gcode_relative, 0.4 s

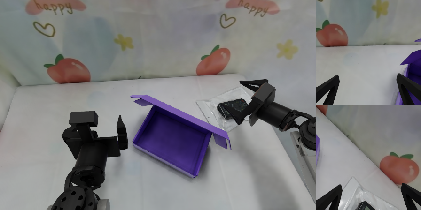R 519 -151 156, 80 50 -34, 60 -67 43, 89. L 448 244 163, 94 0 -34, 0 -100 0, 89. Camera 261 129 540, 52 -8 -85, -8 -100 5

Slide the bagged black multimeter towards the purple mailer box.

T1 G91 G1 X7.3 Y-4.9 Z-40.2 A-19.5 B8.5 C16.6 S89.3
